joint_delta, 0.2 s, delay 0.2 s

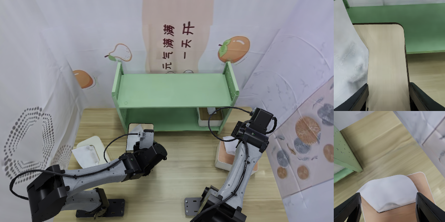R joints -33 62 62 -53 0 0, 242 -386 232, 51 -33 -79, -54 -84 0, 63. L joints -61 72 39 -18 -46 -42, 248 30 147, 83 -3 -55, -4 -100 0, 43. Camera -135 -37 951, 57 -2 -82, -2 -100 1

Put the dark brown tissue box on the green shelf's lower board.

R500500500500500500501 L659587525706615680457
